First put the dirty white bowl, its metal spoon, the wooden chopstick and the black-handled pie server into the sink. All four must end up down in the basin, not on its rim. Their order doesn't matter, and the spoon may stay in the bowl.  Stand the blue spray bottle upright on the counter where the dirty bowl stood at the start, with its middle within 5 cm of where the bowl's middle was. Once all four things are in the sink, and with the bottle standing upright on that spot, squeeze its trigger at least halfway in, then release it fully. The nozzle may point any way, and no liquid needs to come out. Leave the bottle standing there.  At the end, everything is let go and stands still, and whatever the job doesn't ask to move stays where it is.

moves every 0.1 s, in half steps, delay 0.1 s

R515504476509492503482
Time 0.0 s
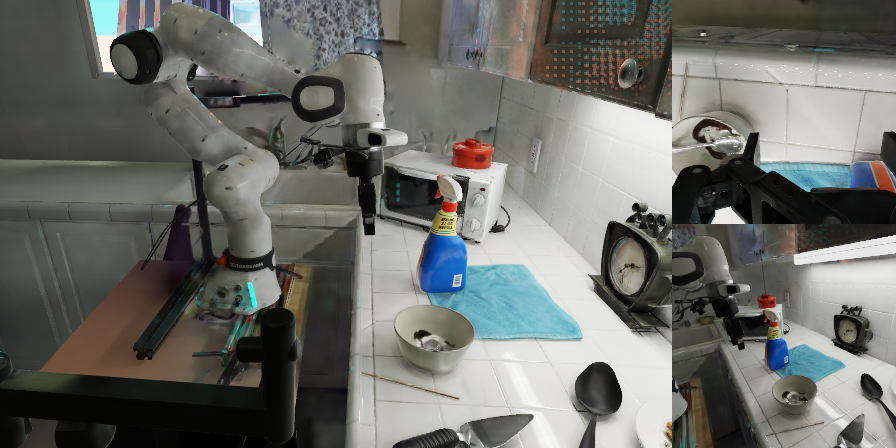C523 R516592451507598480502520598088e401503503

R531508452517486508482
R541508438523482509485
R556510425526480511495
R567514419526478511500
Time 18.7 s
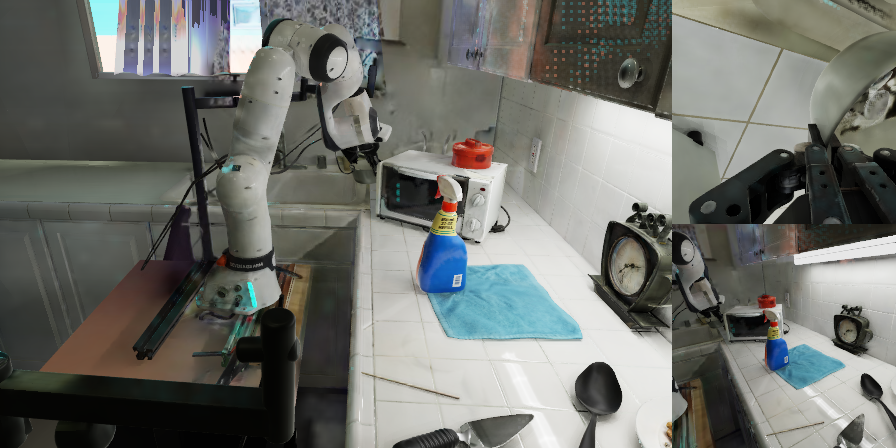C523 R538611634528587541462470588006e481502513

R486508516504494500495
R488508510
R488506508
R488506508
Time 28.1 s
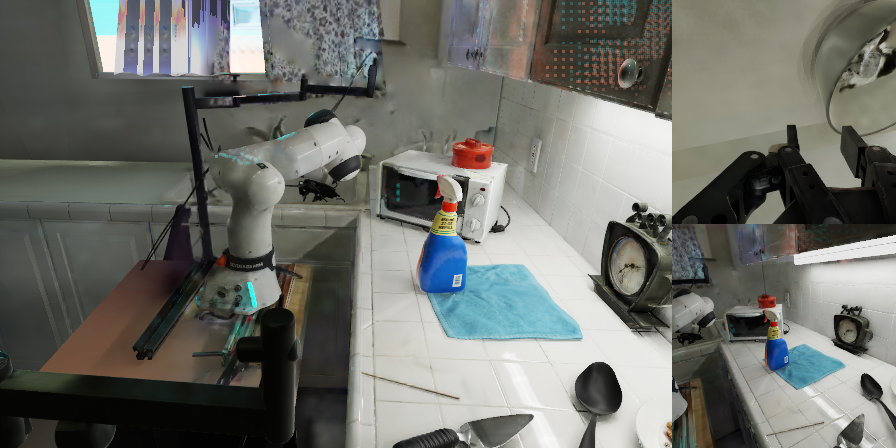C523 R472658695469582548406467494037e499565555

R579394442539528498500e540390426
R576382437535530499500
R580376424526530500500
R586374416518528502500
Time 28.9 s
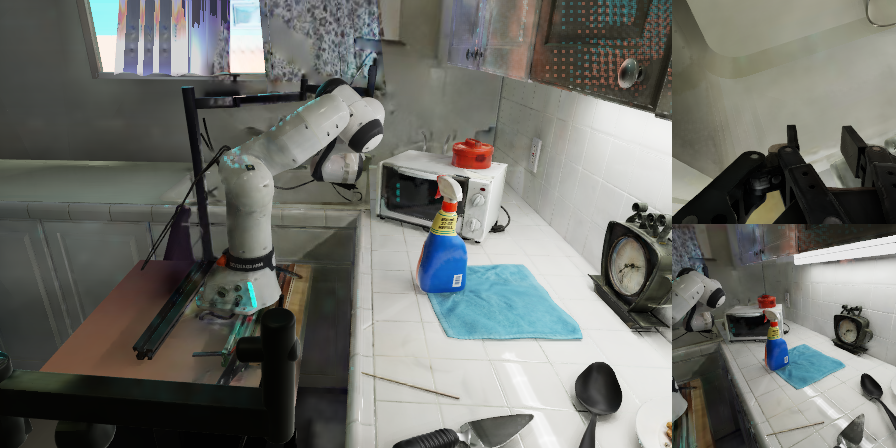C523 R500630679485566573407466512037e508541535

R537466433495520503500
R538470430493522504500
R547470422489526502500
R542470432491522501500
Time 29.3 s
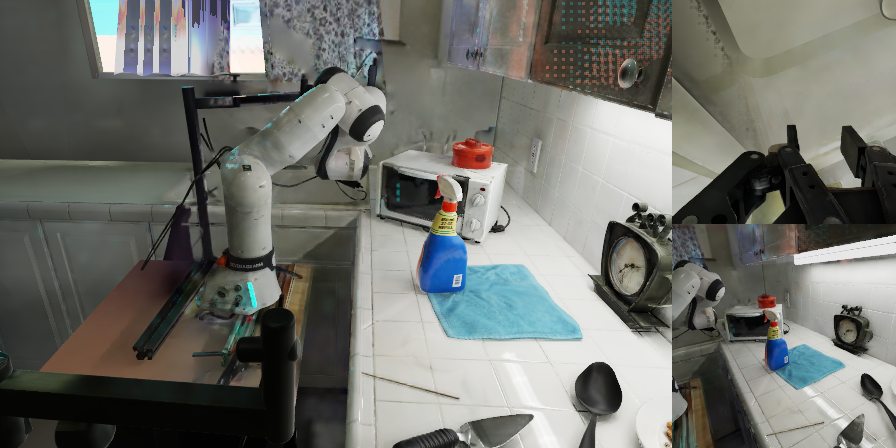C523 R506628672490568572409465520037e507533530

R540474426486524500500
R539478417483526499500
R541484409477528498500
R531488423480522499500
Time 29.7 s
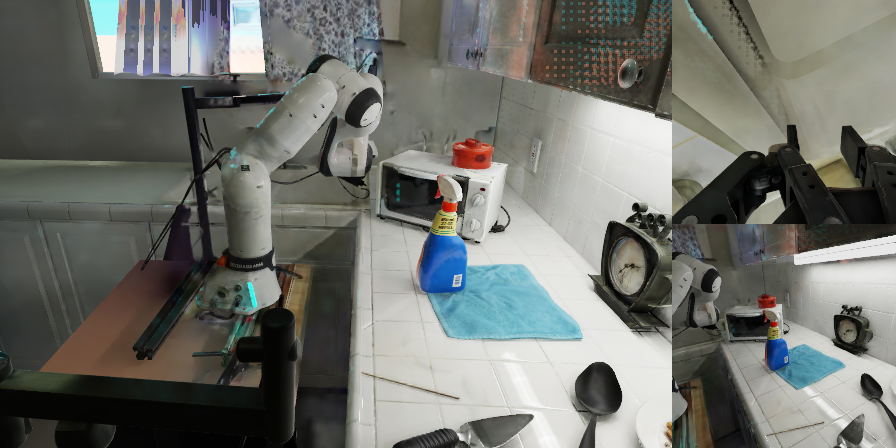C523 R515625662498573568412466534037e502524525

R528490418478522495500
R525492410476524496500
R527496399471526495500
R517492420478520495500
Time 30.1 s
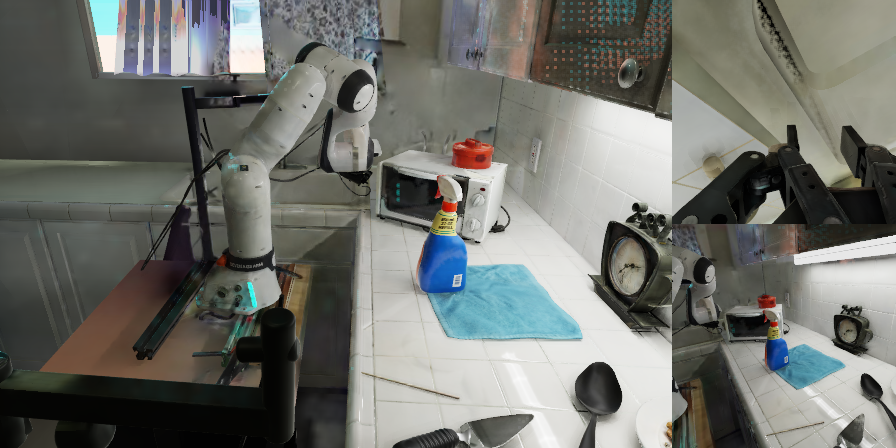C523 R520625653505579561416471545037e497517522

R517492415477518494500
R512494409475520495500
R515498398471522495500
R508494416478518495500
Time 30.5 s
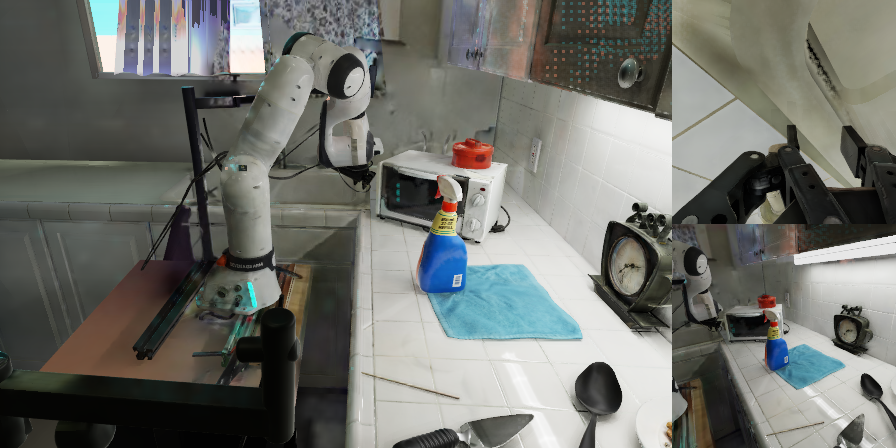C523 R524626641511586550419478555037e491510519

R498492413477518494500
R492494407475520495500
R490494397472522494500
R489490414477518494500
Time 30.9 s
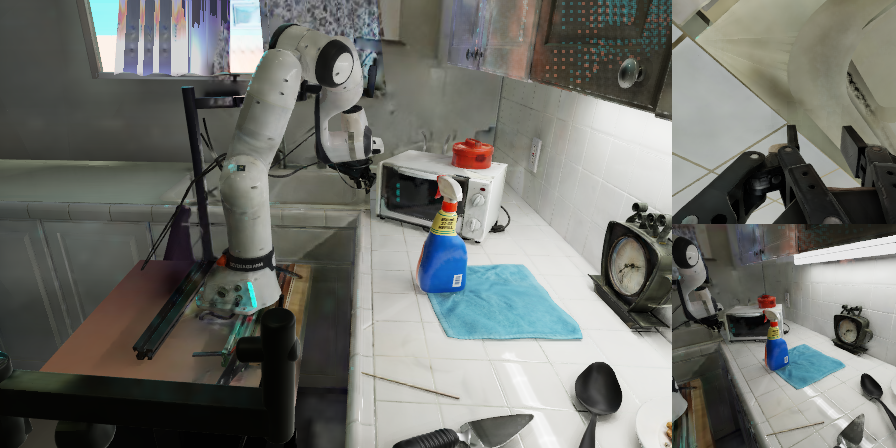C523 R526627627517591537425488565037e482503516

R483488411478518493500
R478490407478518493500
R473492396477520494500
R477492413480518494500
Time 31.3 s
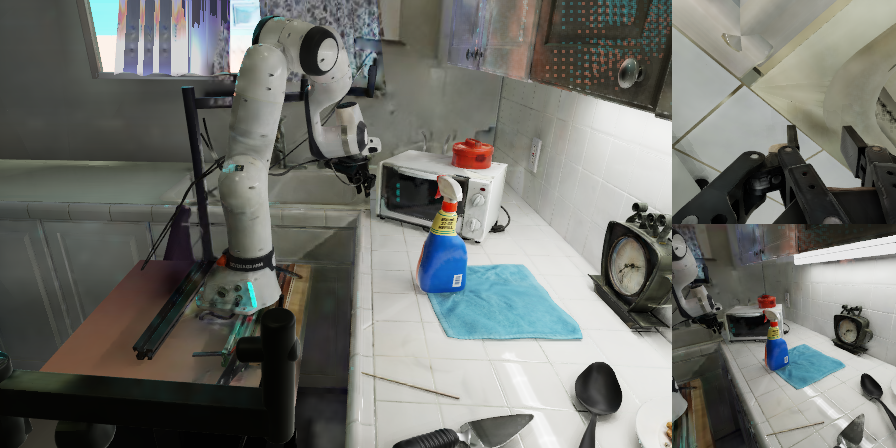C523 R525626617521594526430495571037e474499514

R473490410481518493500
R469488408481518493500
R464490400480518491500
R471488414483512489500
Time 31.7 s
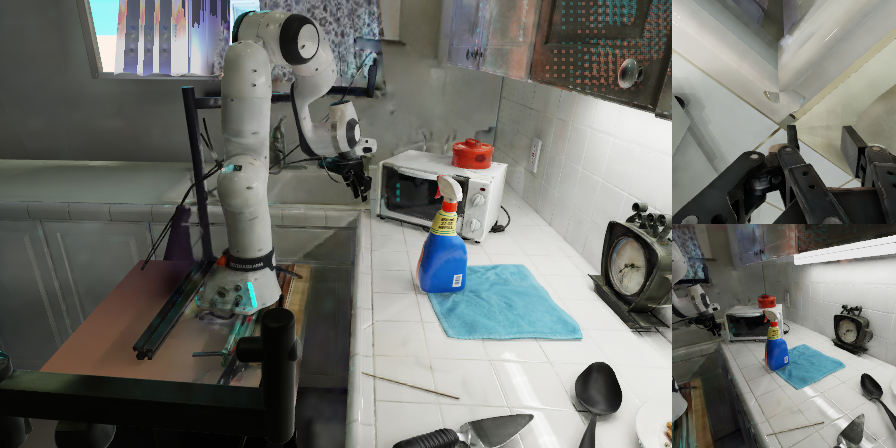C523 R521626605523596516438502578037e463495513

R475488409483512489500
R477488405485514491500
R475490402485514491500
R477488417487510492500
